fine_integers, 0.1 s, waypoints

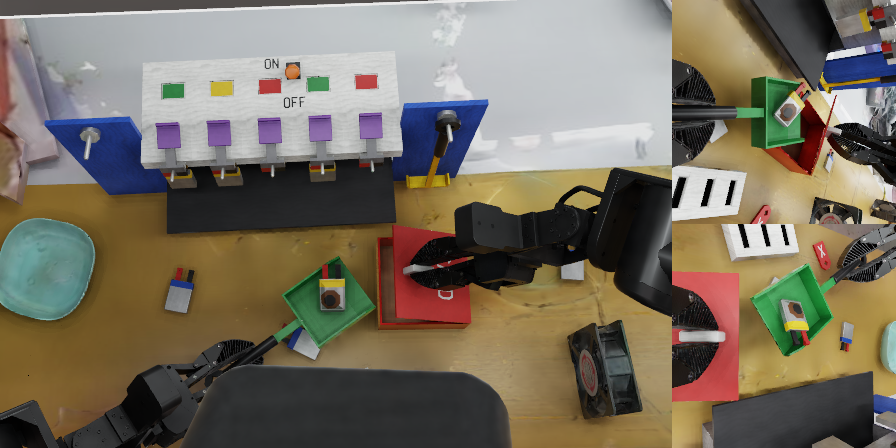R 307 -123 120, 2 65 -76, 100 -3 0, 10. L 203 112 98, 46 -71 -53, -84 -54 0, 14. Camera 96 1 1104, 27 -1 -96, -4 -100 0
30685,-12319,11974,-18410,-17891,-6787,1026,20280,11222,9783,21141,-11531,11723,1408

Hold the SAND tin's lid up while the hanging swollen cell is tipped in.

30800,-13074,12553,-17941,-17369,-7397,0,20289,11243,9792,21142,-11550,11738,0
